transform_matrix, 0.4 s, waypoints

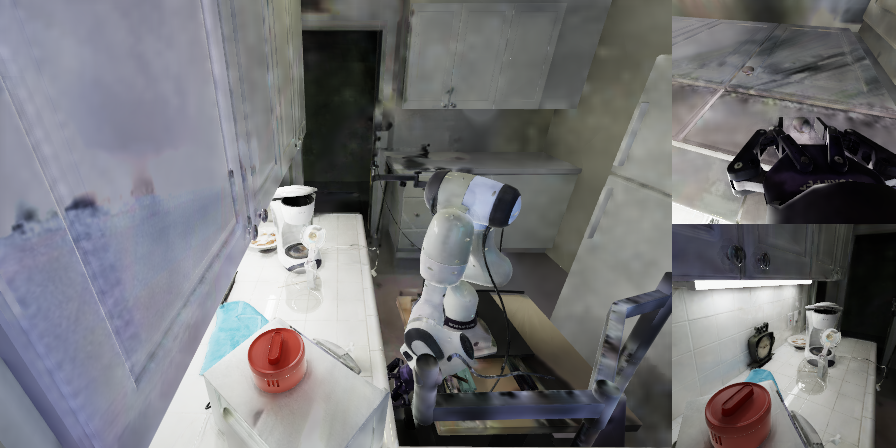R 276 177 69, 56 -22 -80, 5 97 -23, 59. Camera 454 827 999, -3 -89 -45, -100 4 0
matrix: -0.827 0.046 0.561 0.276 -0.095 0.971 -0.218 0.177 -0.555 -0.234 -0.799 0.069; gripper: 0.059

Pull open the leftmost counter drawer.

matrix: -0.817 0.044 0.575 0.280 -0.104 0.969 -0.223 0.179 -0.567 -0.242 -0.787 0.069; gripper: 0.060
